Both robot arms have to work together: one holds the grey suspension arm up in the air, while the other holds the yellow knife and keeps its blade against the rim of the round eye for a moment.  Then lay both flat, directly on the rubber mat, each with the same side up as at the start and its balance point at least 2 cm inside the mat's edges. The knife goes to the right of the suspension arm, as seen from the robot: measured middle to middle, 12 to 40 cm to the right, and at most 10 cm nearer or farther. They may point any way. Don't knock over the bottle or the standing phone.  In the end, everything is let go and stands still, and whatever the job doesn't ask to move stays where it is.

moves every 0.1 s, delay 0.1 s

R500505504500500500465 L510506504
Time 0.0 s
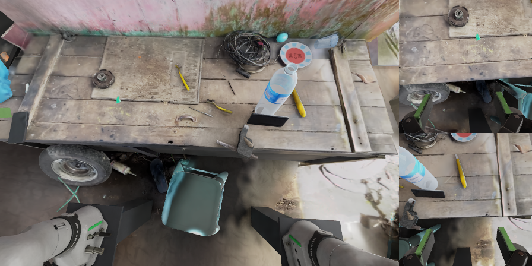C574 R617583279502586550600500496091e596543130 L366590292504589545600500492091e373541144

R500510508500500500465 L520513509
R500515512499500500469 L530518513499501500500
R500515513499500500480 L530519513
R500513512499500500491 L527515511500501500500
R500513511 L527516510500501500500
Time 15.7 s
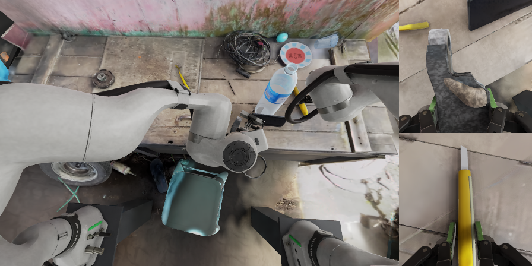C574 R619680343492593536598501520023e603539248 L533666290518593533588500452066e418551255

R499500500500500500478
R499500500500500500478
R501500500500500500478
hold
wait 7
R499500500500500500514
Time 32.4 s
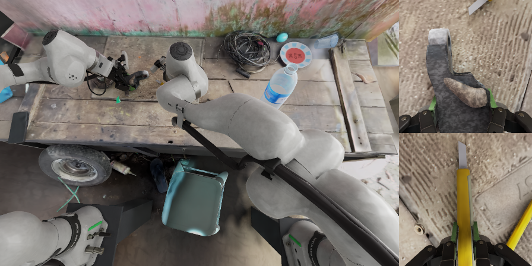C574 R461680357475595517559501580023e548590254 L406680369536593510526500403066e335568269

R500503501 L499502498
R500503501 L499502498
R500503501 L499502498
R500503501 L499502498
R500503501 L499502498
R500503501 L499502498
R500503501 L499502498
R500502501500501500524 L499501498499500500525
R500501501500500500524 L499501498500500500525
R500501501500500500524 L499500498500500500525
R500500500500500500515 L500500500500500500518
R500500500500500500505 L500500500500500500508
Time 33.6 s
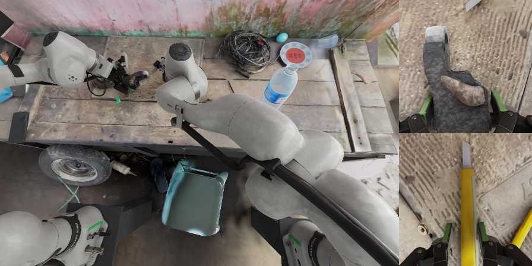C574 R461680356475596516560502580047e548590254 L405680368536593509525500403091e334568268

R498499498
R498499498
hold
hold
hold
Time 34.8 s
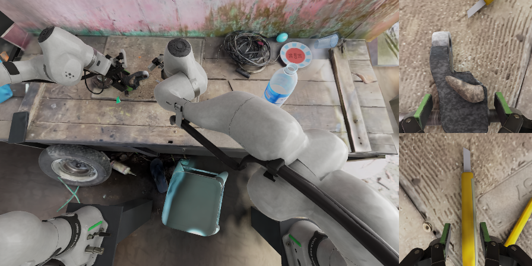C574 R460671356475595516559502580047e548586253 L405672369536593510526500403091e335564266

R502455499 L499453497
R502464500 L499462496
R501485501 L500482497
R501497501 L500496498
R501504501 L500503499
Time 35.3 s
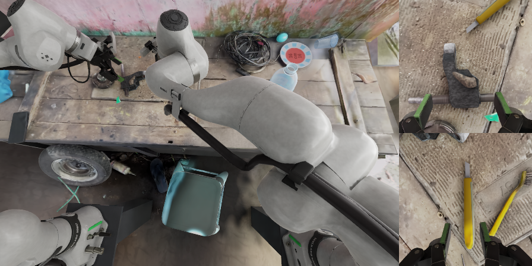C574 R460656356475596515559503580047e549576252 L405656368536593509526500403091e335555261

hold
hold
hold
hold
hold
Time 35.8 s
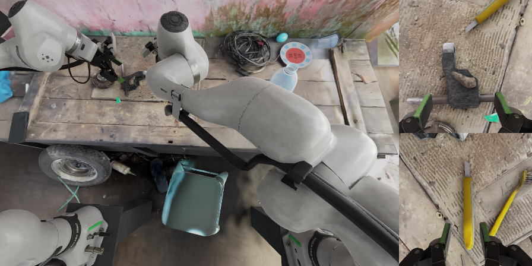C574 R460656356475596516559502580047e549576252 L405657368536593509526500403091e335555261

hold
hold
hold
hold
hold
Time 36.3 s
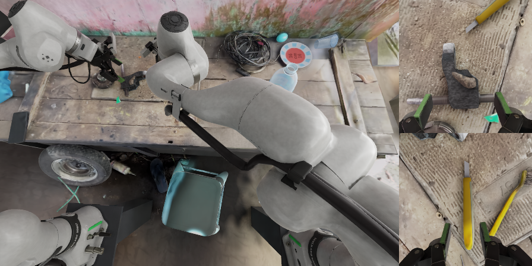C574 R460657356475596516559502580047e549577252 L405657368536593509525500403091e335556261

hold
hold
hold
hold
hold
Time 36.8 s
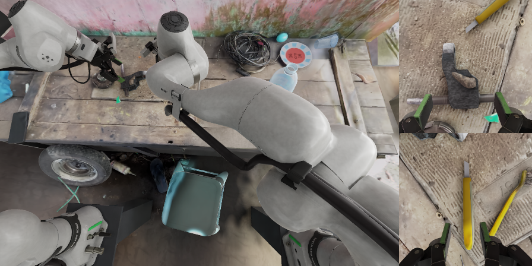C574 R460657356475596516559502580047e549577252 L405657368536593509525500403091e335556261

done
